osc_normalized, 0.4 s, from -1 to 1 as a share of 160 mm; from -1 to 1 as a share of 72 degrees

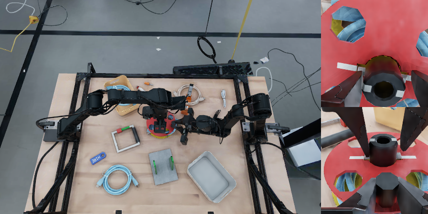R 54 -58 57, 25 91 -34, 96 -27 -1, 18. L 75 4 59, 0 -1 -100, 100 -5 0, 45. Camera -301 6 1029, 42 0 -91, 1 -100 0

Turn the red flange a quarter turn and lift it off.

[0.000, 0.000, 0.000, 0.000, 0.000, 0.000, 0.88, 0.007, 0.001, 0.004, 0.000, 0.000, 0.000, -0.19]
